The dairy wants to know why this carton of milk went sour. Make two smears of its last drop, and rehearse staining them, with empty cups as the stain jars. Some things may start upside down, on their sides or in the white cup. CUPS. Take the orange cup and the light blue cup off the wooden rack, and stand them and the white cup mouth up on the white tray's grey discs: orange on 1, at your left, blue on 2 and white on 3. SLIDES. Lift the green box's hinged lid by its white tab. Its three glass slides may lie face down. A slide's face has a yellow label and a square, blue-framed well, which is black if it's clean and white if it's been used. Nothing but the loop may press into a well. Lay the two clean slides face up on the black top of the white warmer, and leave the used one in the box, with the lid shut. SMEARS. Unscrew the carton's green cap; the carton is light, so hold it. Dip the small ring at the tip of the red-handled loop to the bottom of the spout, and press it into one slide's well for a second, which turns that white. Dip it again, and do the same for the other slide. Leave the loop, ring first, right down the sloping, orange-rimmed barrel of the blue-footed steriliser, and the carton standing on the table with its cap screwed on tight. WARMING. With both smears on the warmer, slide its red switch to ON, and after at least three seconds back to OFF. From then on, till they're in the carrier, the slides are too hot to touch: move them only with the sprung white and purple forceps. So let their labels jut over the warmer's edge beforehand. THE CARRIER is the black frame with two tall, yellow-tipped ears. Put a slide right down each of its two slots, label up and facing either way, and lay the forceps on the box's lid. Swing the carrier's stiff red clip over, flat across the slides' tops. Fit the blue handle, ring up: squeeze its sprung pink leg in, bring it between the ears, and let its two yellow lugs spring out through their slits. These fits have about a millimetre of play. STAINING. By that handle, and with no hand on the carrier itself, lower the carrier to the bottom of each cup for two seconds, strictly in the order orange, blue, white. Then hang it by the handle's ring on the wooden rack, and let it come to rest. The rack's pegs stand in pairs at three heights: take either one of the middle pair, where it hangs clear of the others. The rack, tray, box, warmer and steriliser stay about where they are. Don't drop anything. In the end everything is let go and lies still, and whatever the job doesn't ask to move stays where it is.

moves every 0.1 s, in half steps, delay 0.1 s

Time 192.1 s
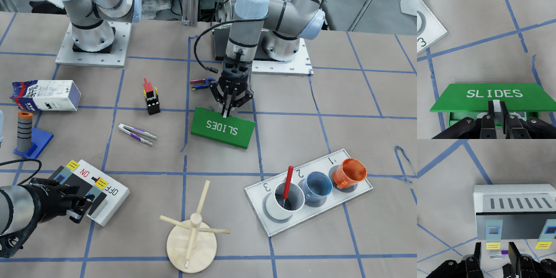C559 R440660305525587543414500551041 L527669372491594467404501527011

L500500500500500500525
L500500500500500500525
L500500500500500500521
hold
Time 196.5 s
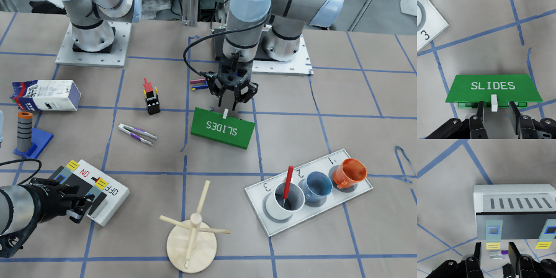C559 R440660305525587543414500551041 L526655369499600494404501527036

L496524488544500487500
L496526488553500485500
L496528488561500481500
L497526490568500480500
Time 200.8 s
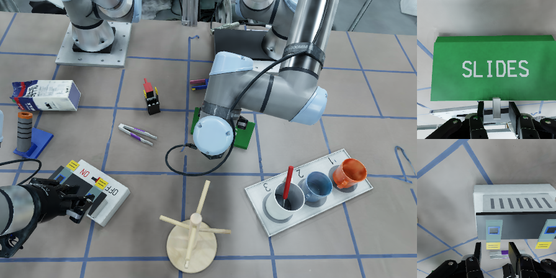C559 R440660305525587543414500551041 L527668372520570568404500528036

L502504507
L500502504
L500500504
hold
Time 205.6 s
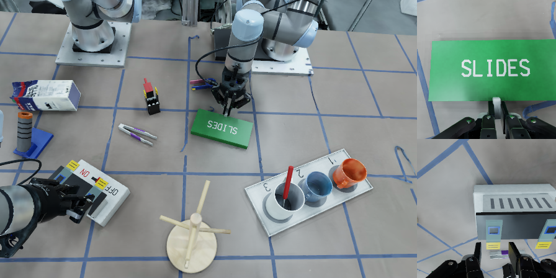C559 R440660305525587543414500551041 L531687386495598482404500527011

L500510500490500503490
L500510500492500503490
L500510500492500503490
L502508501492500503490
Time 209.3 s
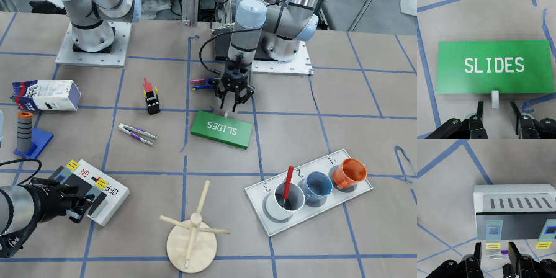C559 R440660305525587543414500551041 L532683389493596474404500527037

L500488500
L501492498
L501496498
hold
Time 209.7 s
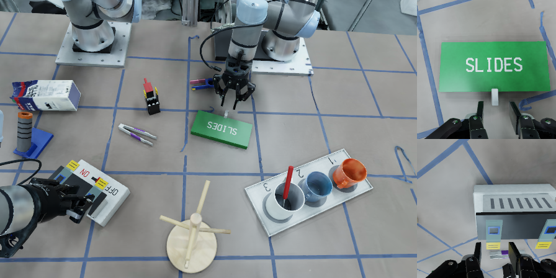C559 R440660305525587543414500551041 L532681389493596473404500527037

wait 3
R488500502
R460498510500508500500
R416496523500516500500
R365492541503526499500
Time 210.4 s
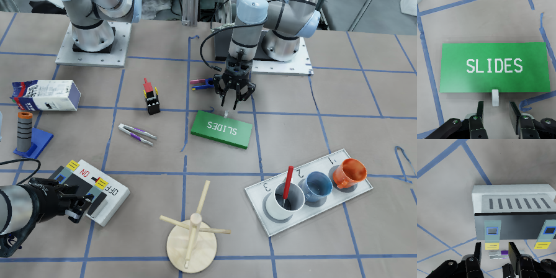C559 R439660305526587543414500551041 L532681389493596473404500527037

R318490568503538499500
R280492600505548498500
R319494588503540499500
R306496617503546497500
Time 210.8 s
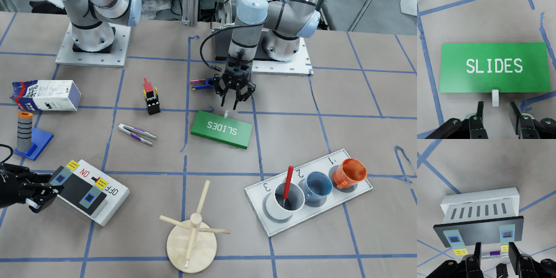C559 R419659312532586540422499563041 L532681389493596473404500527037

R300500647503552497500
R341502624503542497500
R334506658503550497500
R340514688504556495500
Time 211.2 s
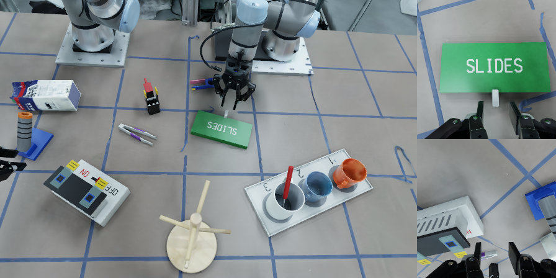C559 R394659329541585534437499578041 L532681389493596473404500527037

R375512657503546497500
R382520685504552495500
R398526703504558495500
R415536727504564495500
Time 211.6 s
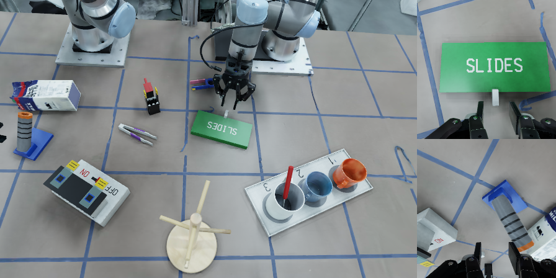C559 R379660347548584527453499588041 L532681389493596473404500527037

R437542735502566494500
R464548727502566494500
R490550705502560494500
R510548672502552494500
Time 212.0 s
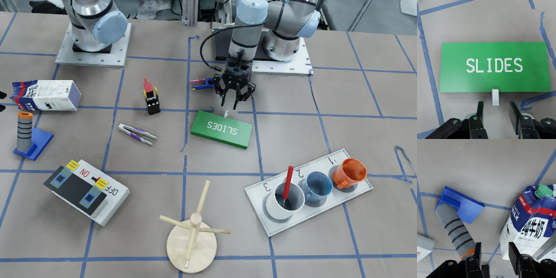C559 R369665378556582512481498598041 L532681389493596473404500527037

R519544637500544496500
R520534596500532496500
R515522560501520498500
R510514534501512498500
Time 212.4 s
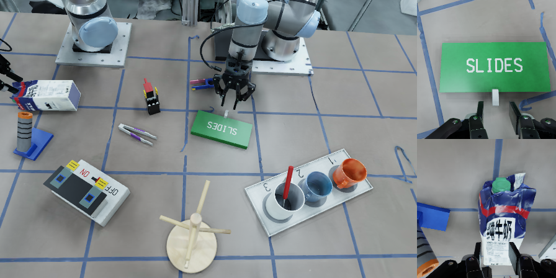C559 R371670392558581503497498600041 L532681389493596473404500527037

R504506517
R503504508
hold
hold
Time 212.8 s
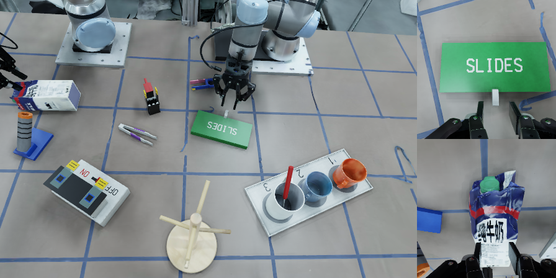C559 R372671395559581502500498600041 L532681389493596473404500527037

hold
hold
hold
R498500499500500500540
R498498499500500500540
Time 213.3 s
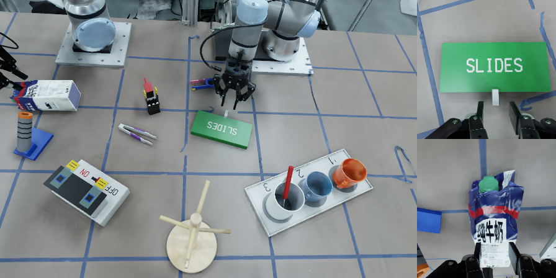C559 R372671396559581501501498600041 L532681389493596473404500527037

R498498499500500500540
R498498499500500500540
R504508500500500500536
R511520500501498498520
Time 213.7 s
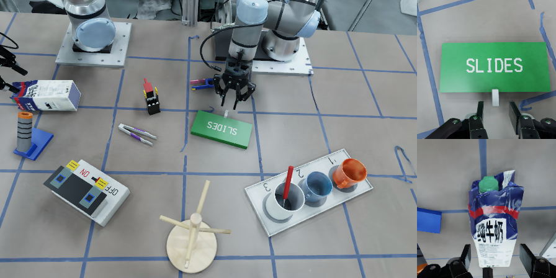C559 R372671396559581501501498600074 L532681389493596473404500527037

R518530498501498496508
R520532499502498494508
R522532500
R523532501
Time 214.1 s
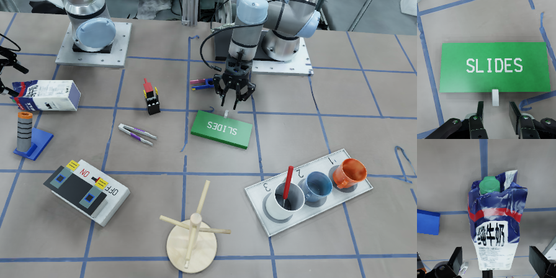C559 R373673395560580502500497600088 L532681389493596473404500527037

R523530503
R523530503
R521528502
R519526501
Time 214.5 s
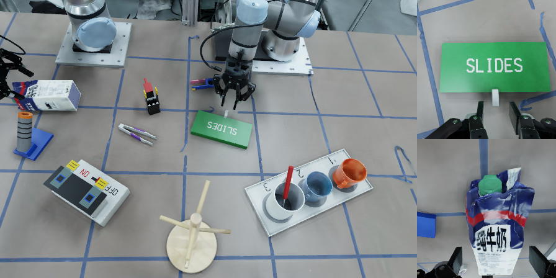C559 R376677395561579502500497600088 L532681389493596473404500527037

R517522500
R517520500503500499500
R514518501
R514518501
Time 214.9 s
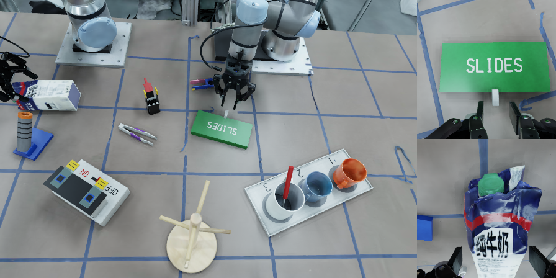C559 R378680395561579503500496600088 L532681389493596473404500527037

R513514501
R510514502
R510512502
R510512502
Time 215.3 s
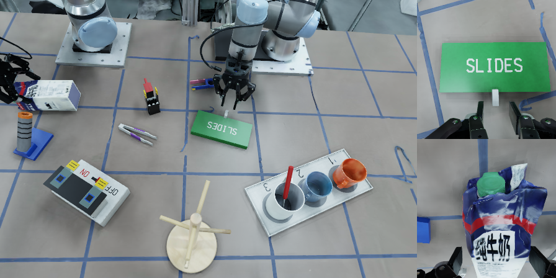C559 R379681395561579503500496600088 L532681389493596473404500527037

R510510502
R510510502
R508508501
R508508501
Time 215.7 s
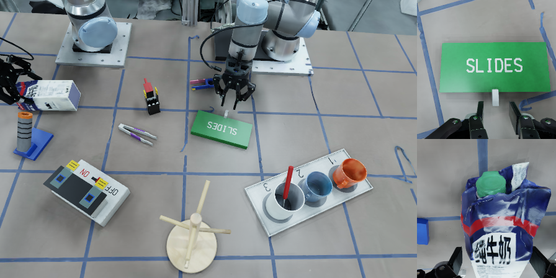C559 R379682396561579503500496600088 L532681389493596473404500527037

R508508501
R508508501
R508508501
R508508501
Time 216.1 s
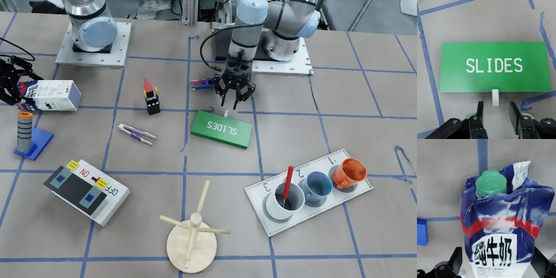C559 R380683396561579503500496600088 L532681389493596473404500527037

R508508501
R508508501
R508510501
R508508501
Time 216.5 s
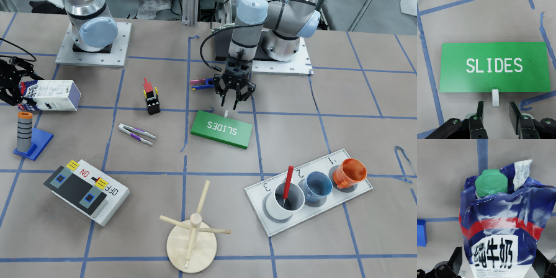C559 R381684396561579503500496600088 L532681389493596473404500527037

R506506500
R504504500
R504504501
R504502501
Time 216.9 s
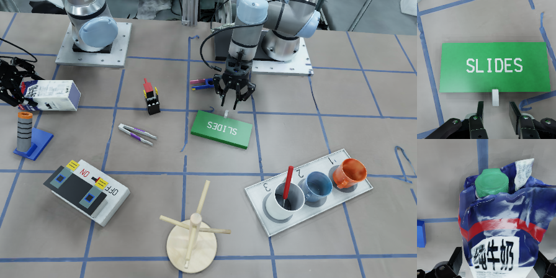C559 R382685396561579503500496600088 L532681389493596473404500527037

R504502501
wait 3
R500500500500500500460
R500500500500500500460
R498500499500500500460
hold
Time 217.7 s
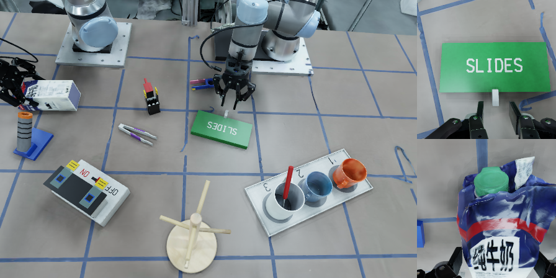C559 R382685396561579503500496600083 L532681389493596473404500527037

R498500499500500500460
R498500499500500500460
R498500499500500500460
R498500499500500500460
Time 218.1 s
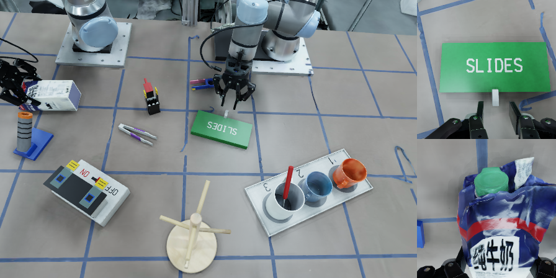C559 R382685396561579503500496600076 L532681389493596473404500527037

R500486500
R500474500
R500470500
R500462500
R500458500
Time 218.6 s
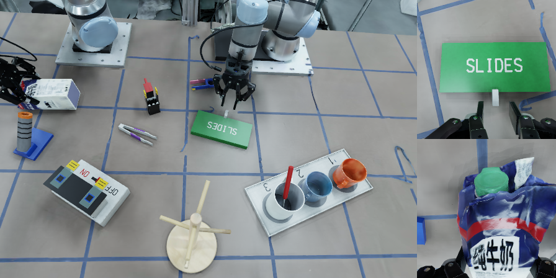C559 R382683396561579503500496600076 L532681389493596473404500527037

R500454500
R500454500
R500452500
R500452500
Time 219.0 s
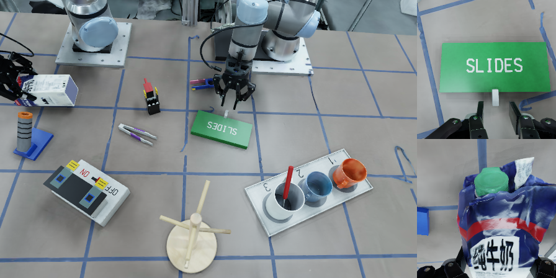C559 R382678396561579503500496600076 L532681389493596473404500527037

R500462500
R499474502
R499484502
R499492502
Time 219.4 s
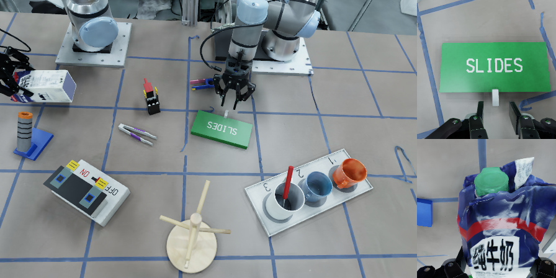C559 R382673396561579503500496600076 L532681389493596473404500527037

R500496500
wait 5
R504490500497496501490
R507478498495492502490
R508466497492490503490
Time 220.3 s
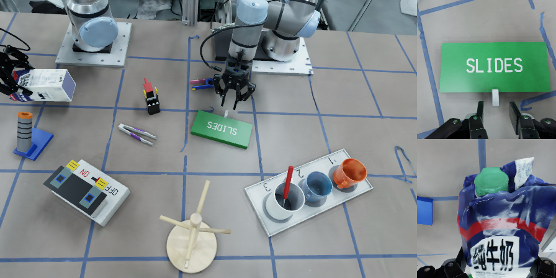C559 R382672396561579503500496600076 L532681389493596473404500527037

R509464495490488505490
R509460495490488505490
R511458494489488506490
R511454494487486506490
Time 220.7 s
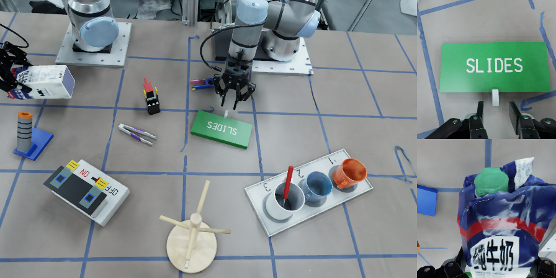C559 R383668395560580503495500600076 L532681389493596473404500527037

R511454494487486506490
R511452494487486506490
R511452494487486506490
R511456494489488506490
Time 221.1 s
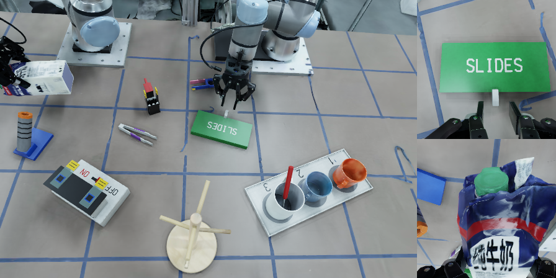C559 R384662394557582502489505599076 L532681389493596473404500527037

R512456492489486506490
R514456491489486506490
R514456491487486506490
R517456490487484506490
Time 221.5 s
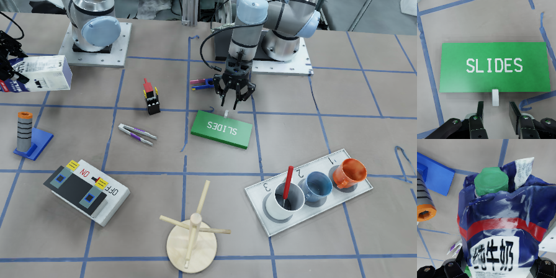C559 R385657394555583501484509598076 L532681389493596473404500527037

R517456490487484506490
R517454490487484506490
R514462491490488505490
R517464490488486504490
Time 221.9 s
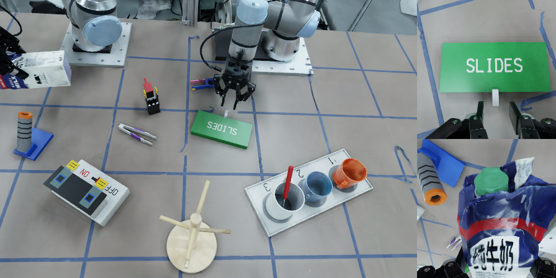C559 R387652392553585500477514596076 L532681389493596473404500527037

R520464488487486506490
R524464488485484505490
R525462486485484505490
R527462485485484505490
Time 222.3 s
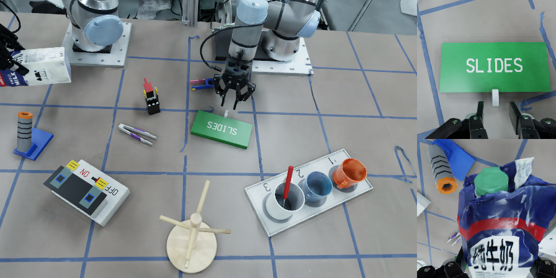C559 R389647391551586499471518594076 L532681389493596473404500527037

R526466484487484506490
R528468483487484506490
R531472482485484505490
R533472481485482505490
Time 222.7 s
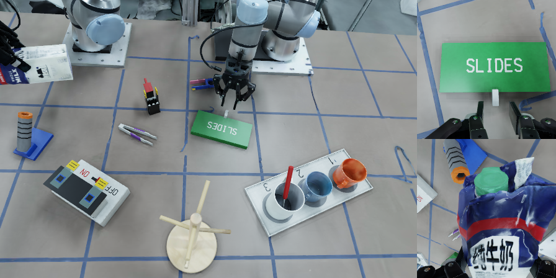C559 R393643389549587497464523591076 L532681389493596473404500527037

R536474480485482505490
R537474478485482505490
R534476479485484505490
R534478479485484505490
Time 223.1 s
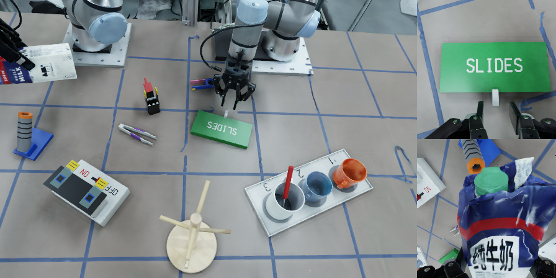C559 R397640387548588496457528586076 L532681389493596473404500527037

R536480480485484505490
R537480478485482505490
R539480477485482505490
R539480477485482505490
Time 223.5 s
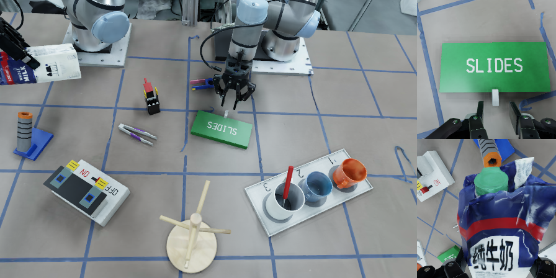C559 R402637384546588493450532580076 L532681389493596473404500527037

R537480478486484503490
R537480478486484503490
R537480478486484503490
R537480476485482505490
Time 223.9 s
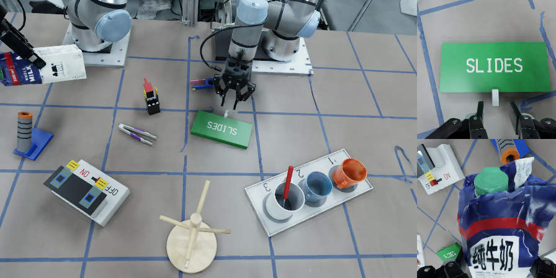C559 R406635382545589492445536575076 L532681389493596473404500527037

R539480477485482505490
R540480475485482505490
R537482478485484505490
R539484477486484503490
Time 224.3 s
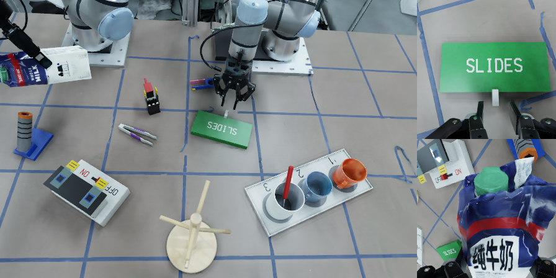C559 R411632379544589489438539568076 L532681389493596473404500527037

R539484477486484503490
R539484477486482503490
R540484475485482505490
R542486476485482505490
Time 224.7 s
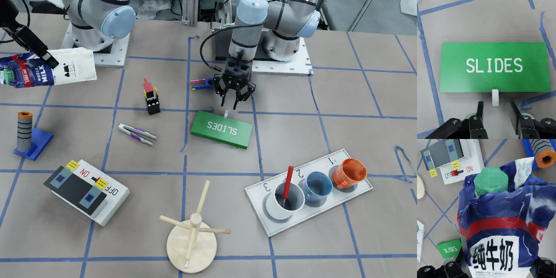C559 R415630376544589487433542561076 L532681389493596473404500527037

R539486477485482505490
R539488477486484503490
R539490477486482503490
R540490475484482502490
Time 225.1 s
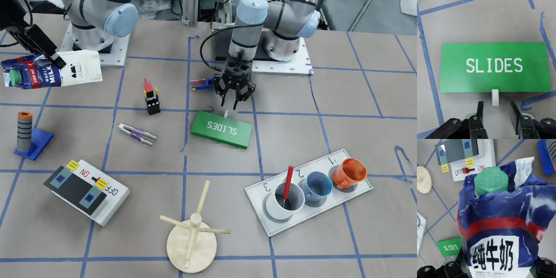C559 R420629374543589485428544553076 L532681389493596473404500527037

R542492476484482502490
R543492474484482502490
R541494478486484503490
R541496478486484503490
